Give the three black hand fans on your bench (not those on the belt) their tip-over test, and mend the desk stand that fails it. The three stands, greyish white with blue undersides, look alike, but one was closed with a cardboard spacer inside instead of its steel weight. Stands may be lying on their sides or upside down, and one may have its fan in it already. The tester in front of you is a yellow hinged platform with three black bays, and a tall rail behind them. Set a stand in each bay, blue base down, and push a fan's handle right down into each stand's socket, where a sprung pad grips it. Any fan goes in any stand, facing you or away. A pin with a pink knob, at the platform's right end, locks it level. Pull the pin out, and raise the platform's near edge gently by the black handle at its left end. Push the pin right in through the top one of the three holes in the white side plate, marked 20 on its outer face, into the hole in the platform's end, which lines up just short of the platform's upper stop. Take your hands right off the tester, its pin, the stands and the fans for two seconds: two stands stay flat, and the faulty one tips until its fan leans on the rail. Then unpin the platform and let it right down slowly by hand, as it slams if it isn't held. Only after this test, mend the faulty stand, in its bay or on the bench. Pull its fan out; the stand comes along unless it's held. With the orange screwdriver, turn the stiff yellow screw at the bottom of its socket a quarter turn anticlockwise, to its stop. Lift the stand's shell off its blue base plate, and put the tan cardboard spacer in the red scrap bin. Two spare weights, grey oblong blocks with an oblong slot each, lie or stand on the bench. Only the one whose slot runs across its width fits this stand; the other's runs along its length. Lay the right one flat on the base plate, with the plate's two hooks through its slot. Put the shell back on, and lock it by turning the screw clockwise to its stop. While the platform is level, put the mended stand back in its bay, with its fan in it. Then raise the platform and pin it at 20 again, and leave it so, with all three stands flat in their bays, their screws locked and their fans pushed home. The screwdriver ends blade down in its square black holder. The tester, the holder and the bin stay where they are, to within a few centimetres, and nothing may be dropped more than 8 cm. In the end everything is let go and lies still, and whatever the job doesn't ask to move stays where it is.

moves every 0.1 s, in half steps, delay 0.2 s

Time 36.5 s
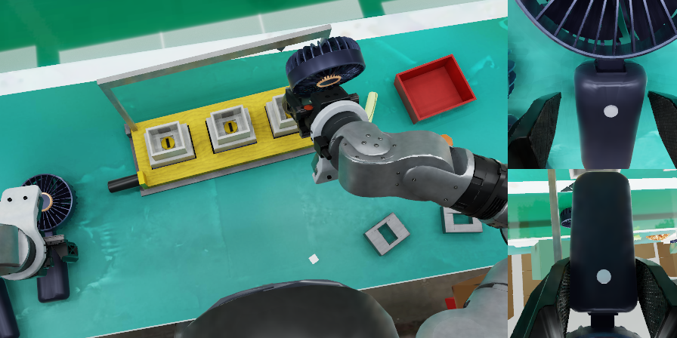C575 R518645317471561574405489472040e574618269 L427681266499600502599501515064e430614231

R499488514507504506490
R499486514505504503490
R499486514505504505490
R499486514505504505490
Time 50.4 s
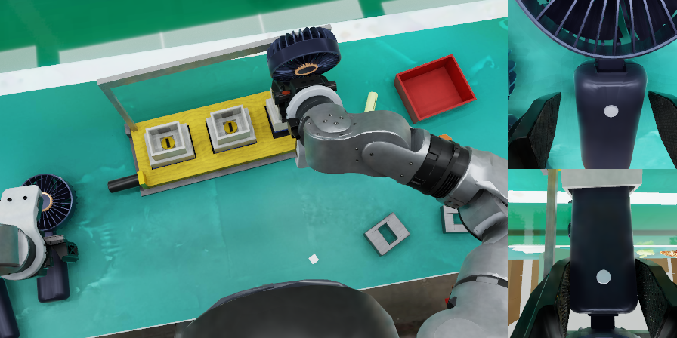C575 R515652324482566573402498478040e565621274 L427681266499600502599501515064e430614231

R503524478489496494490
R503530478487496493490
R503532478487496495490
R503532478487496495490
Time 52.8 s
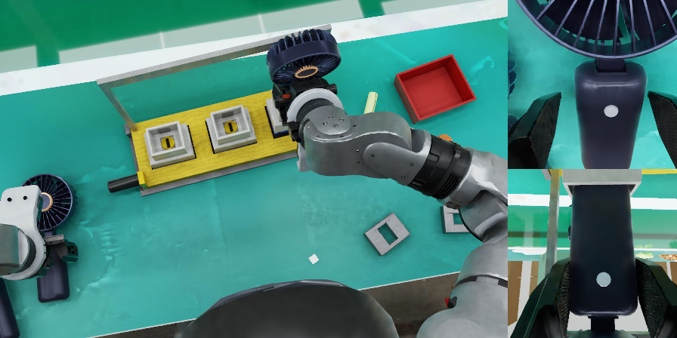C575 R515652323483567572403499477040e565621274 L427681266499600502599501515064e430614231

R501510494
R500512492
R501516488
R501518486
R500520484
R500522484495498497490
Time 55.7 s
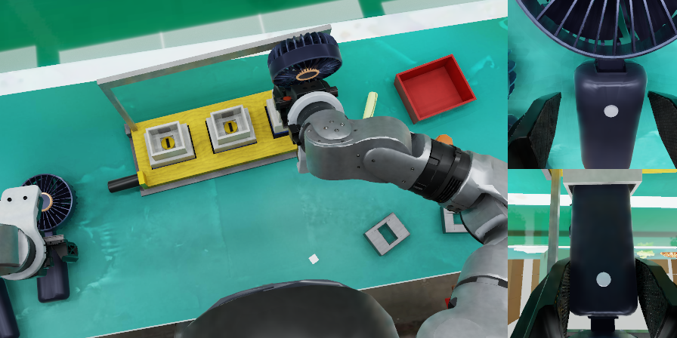C575 R516652322483567573402499478040e566622273 L427681266499600502599501515064e430614231

R505524479483496492490
R501516486489496495490
R500512490490498498490
R500512492492498498490
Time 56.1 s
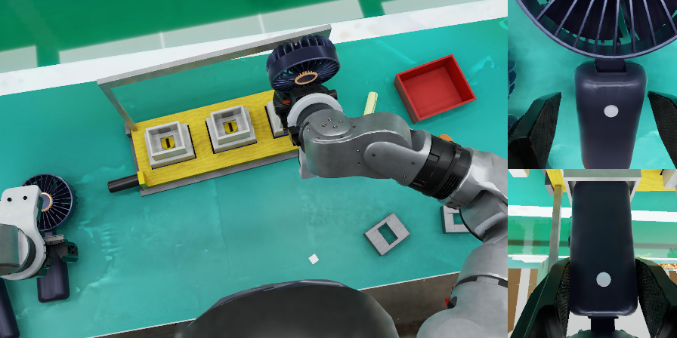C575 R516654320484572568403500476040e565621274 L427681266499600502599501515064e430614231

R502512492494498499490
R502512492495498497490
R502510492495500497490
R502512492495500497490
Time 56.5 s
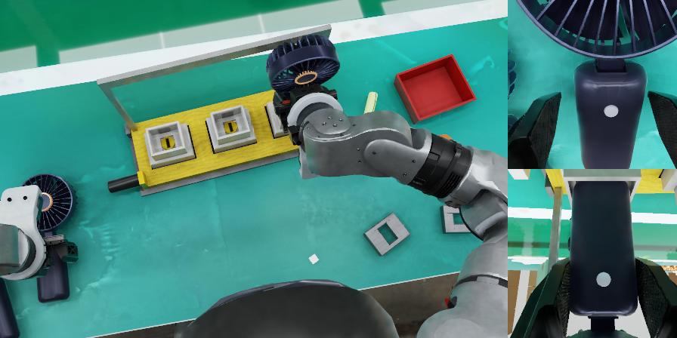C575 R516654320484572567403500476040e565621274 L427681266499600502599501515064e430614231

R500512492495498497490
R500512492495498497490
R500512492494498499490
R500512492494498499490
R500510492495498497490
R502512492495500497490
R503520488491498496490
R504528482489498495490
R507538479485498493490
R508546475481498492490
R508556475483498492490
R506564475483496492490
R505554477487496493490
R505544477487496493490
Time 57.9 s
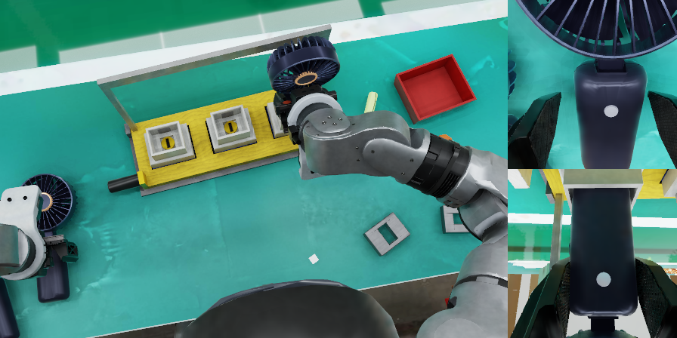C575 R516656320484574566403499477040e565621274 L427681266499600502599501515064e430614231

R507540477487496493490
R507540477487496493490
R503520486493498496490
R499502496500498500490
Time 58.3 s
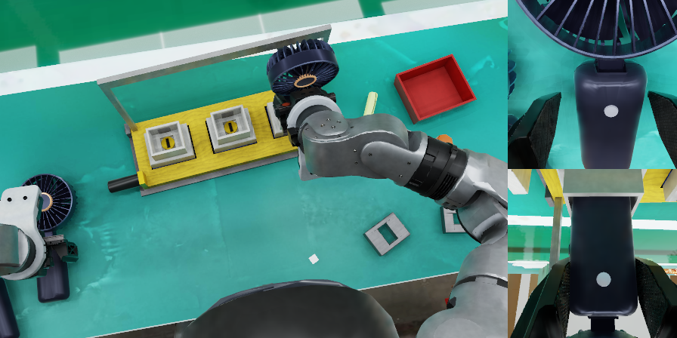C575 R516657320484573566403500477040e565622274 L427681266499600502599501515064e430614231

R499504496
R499510494
R500510492
R502510492
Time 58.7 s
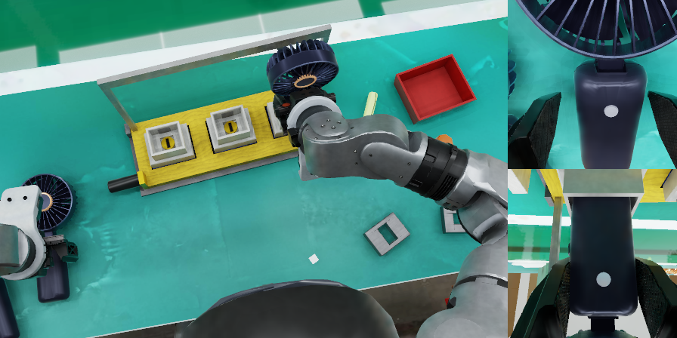C575 R516657320484573566403500477040e565622273 L427681266499600502599501515064e430614231

R500510492
R499510494
R501510494
R500510492
R500510492
R499510494
R499510494
R499510494
R500510492
R501510494495498497525 L500500500500500500460
R499510494495498497525 L500500500500500500460
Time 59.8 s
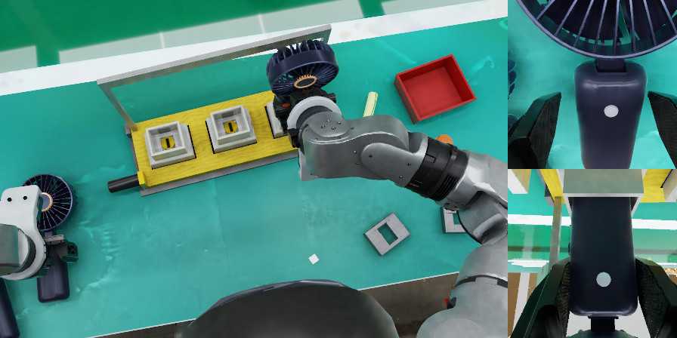C575 R516657320484573567403500476040e565622273 L427681266499600502599501515064e430614231

R499510494497498497521 L500500500500500500460
R497504495 L498500500500500500460
R499502496 L498500500500500500460
R497504495 L498500500500500500460
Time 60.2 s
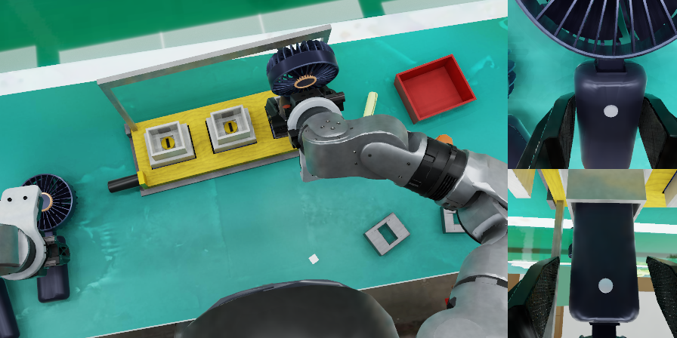C575 R516658320485574566403501476063e565622273 L428681266499600502599501515040e430614231

R497502495
R502478480 L500494502
R506452464496500501500 L497488503
R508462436475510511500 L497474503
R506486417457518519500 L497462503
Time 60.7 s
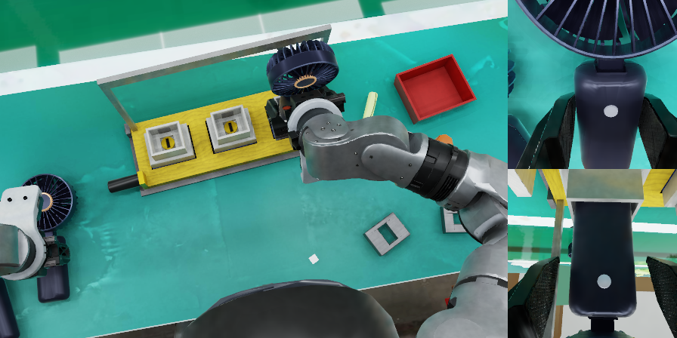C575 R517656319485574566403502476063e566622273 L428681266499600501599501515040e430614231

R502506418438528531500 L500456502
R499510430430534538500 L505454505
R499506451429538544500e520482492 L522466523524512501490
R500504463430542546500e524478491 L536478541544524504490
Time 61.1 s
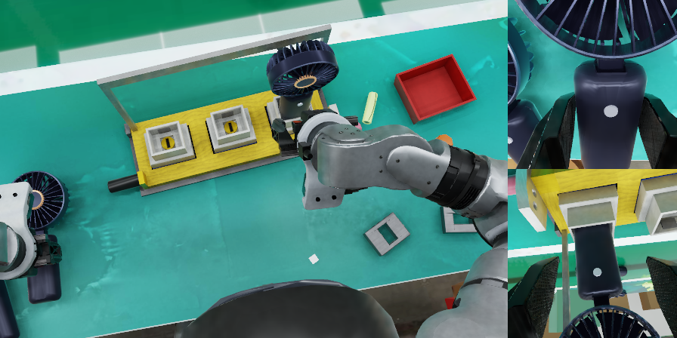C575 R518653307482586548402485489063e569621272 L426675266498600501599502515040e429611230

R503498470432544547500 L576476572568532507490
R497496469432542551500 L612462606583532506490
R502486474434544551500 L633442613589522507490
R503480476435544551500 L643432605587510505490
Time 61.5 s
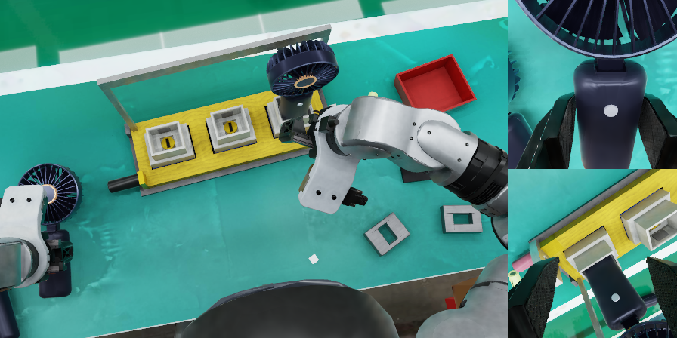C575 R519654300467593518410463524063e573619269 L434673270497597523600502503040e429608224

R505474479437544552500 L638422592584498502490
R506470483437544554500e527498471 L631416582582492500490
R505468487437544554500e525498471 L618410579580486499490e564636543
R506468489437544554500 L614408578580484497490e590632557
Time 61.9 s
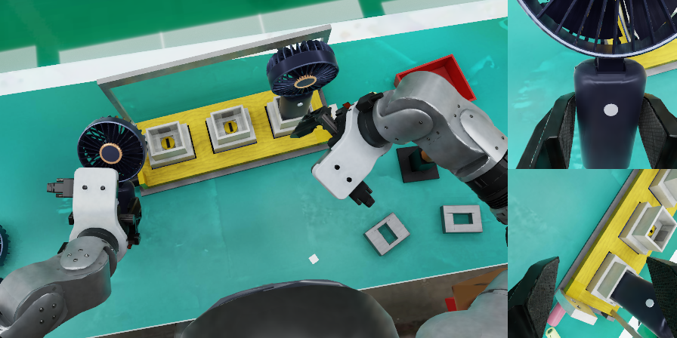C575 R520653296444583497434458562063e577620264 L458663287497575566600504500040e431619223

R506466491437544554500 L604410578579480497490
R510464494439544554500 L594414576578476499490
R511464498441542553500 L582430567578476499490
R512466501444540551500 L575442557580476501490
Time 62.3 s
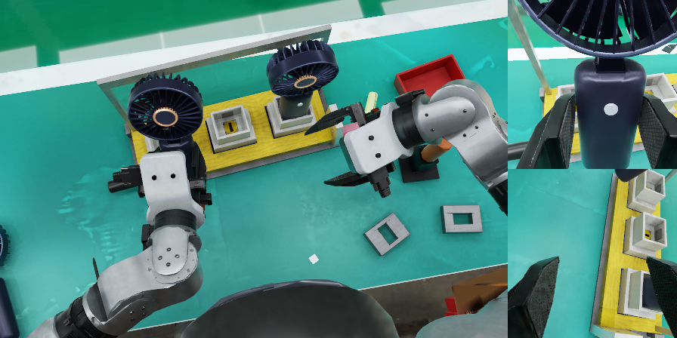C575 R522649293420559488466472590063e580621259 L479649302491537592599497511040e446641232

R507468504454532543500 L553456538571480501490
R506474501464524535500 L546462522563488502490
R503480503481514520500 L527480506540496503490
R502488502491508512500 L525494499522502501490
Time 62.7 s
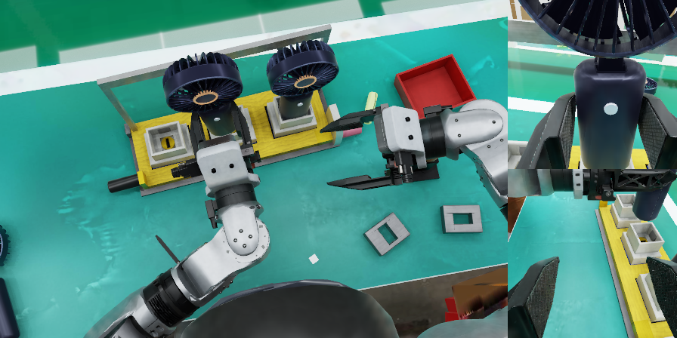C575 R524646293406534494492496600063e582624253 L489642312475498597596490525040e463648238

R500492502497502505500 L519500496511506498490
R500494500 L522498495507506495490
R500494498 L520496494507506495490
R500494498 L522494495507506497490
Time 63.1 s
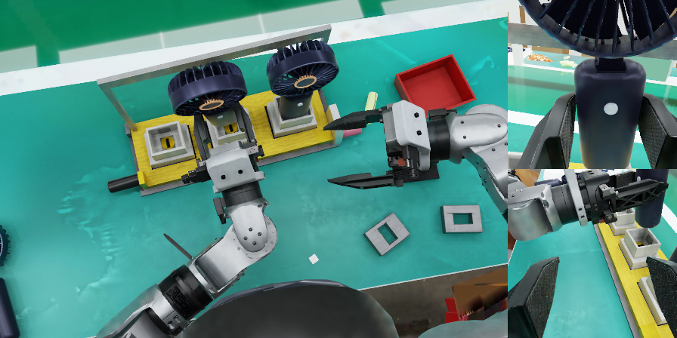C575 R524644294404529496496501600063e582624252 L489643313472487595596490527040e466649239

R500494498 L522492495507506497490
R500496498 L522488495505508497490
R500496498 L522486495505508497490
L522486495505508497490e510504494
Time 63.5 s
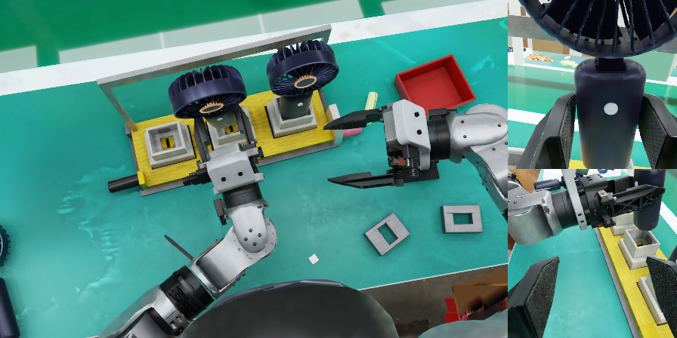C575 R524644294404528496497501600063e582624252 L489645313472486595596490527040e467649239

L522486495505506495490e511504494
L519484496505506495490
L519482496507506497490
L521484496507506497490
